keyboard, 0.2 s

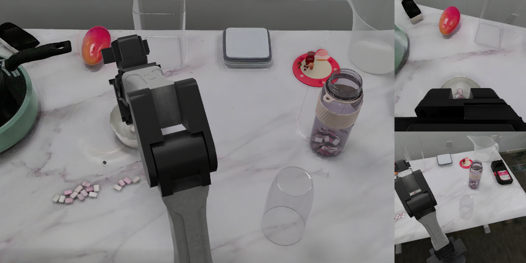R -126 904 736, -17 82 54, 95 0 30, 7. Camera 941, 0 79 62, 100 0 0

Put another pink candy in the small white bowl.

> z19
